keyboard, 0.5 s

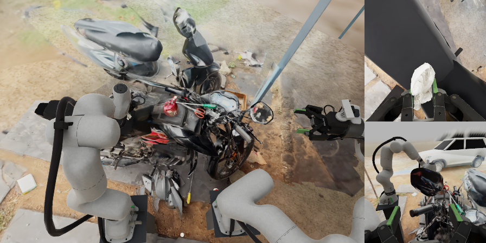R 458 662 403, -98 5 19, 19 0 98, 90. L -372 1082 702, -17 97 16, 71 1 70, 32. Camera 1981, 0 86 51, 100 0 0

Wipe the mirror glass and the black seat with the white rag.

L> f15 x32
